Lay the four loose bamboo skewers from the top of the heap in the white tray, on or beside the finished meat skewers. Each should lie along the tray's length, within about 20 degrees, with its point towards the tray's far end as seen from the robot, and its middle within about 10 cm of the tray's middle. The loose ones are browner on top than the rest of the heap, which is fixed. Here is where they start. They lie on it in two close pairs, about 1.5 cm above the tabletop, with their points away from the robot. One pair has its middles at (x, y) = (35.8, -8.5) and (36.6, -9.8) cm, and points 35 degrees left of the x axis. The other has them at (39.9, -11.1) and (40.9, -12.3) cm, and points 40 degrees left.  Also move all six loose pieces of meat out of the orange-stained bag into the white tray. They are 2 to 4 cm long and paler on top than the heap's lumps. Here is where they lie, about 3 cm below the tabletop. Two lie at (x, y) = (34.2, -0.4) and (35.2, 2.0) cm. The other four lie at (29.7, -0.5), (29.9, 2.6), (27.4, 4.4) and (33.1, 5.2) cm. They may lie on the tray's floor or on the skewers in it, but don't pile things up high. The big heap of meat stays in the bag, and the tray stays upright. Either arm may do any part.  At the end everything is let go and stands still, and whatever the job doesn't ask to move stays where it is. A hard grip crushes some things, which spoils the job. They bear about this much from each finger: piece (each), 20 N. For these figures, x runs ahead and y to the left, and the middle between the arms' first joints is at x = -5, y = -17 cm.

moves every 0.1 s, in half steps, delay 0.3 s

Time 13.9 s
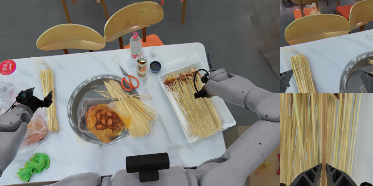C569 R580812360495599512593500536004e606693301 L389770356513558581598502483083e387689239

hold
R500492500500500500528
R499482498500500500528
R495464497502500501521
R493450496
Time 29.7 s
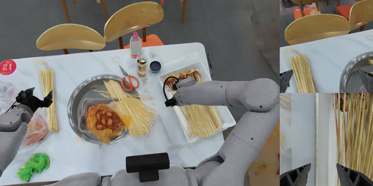C569 R539801347494599515593500536032e591681310 L389770356513558581598502483083e387689239

R424502477
R425502480502496501500
R425502480
R427502480
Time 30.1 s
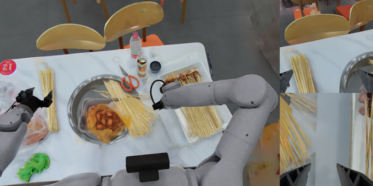C569 R526801344493599515593501538032e585683315 L389770356513558581598502483083e387689239

R426502482
R426502482502496499500e455528517
R425502480e459532516
R425502478501498502500
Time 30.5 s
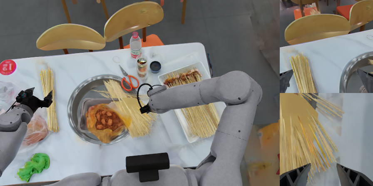C569 R510801340492598516592501538032e574686319 L389770356513558581598502483083e387689239

R425502480
R426502482
R424502483502496501500e452534508
R423500481e456540507
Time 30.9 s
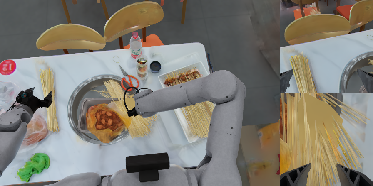C569 R496801337492598517592501539032e565691322 L389770356513558581598502483083e387689239

R424502477
R425502478
R426504482501498502500
R424504483e451544496
